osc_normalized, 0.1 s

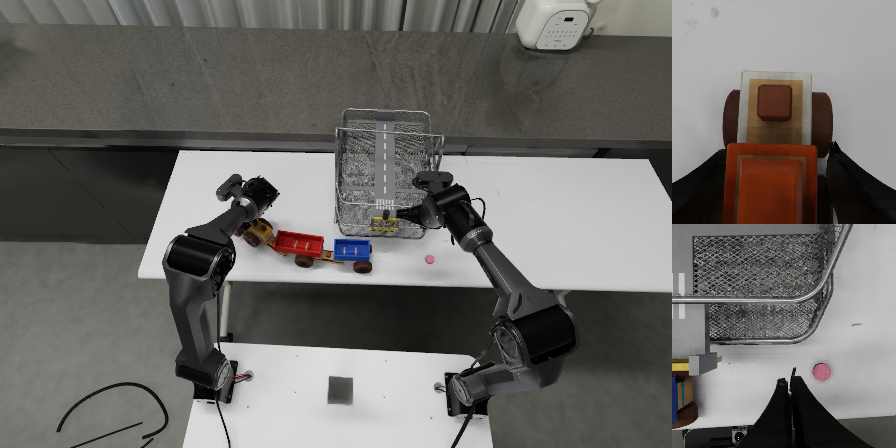R 351 -188 192, 41 0 -91, -1 -100 0, 0. L 412 282 83, 25 41 -88, 85 -52 0, 51. Camera -130 -2 938, 52 3 -85, 5 -100 -1

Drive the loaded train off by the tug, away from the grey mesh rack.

[0.000, 0.000, 0.000, 0.000, 0.000, 0.000, 1.00, 0.000, 0.000, 0.000, 0.000, 0.000, 0.000, -0.04]
